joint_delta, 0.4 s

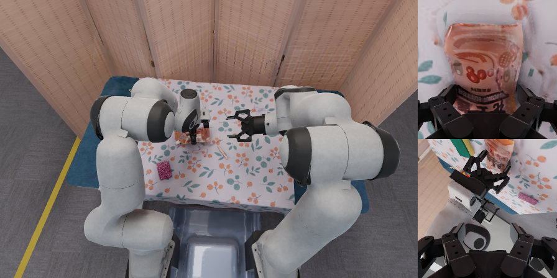R joints 41 5 -43 -145 84 107 -46, 448 -57 221, 11 93 -35, -84 -10 -54, 65. L joints -4 30 -9 -126 11 155 16, 528 115 10, -1 0 -100, -99 -13 1, 85. Camera -136 12 1105, 51 2 -86, 3 -100 0

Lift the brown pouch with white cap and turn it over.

R500500500500500500500501 L502502500504499496502499
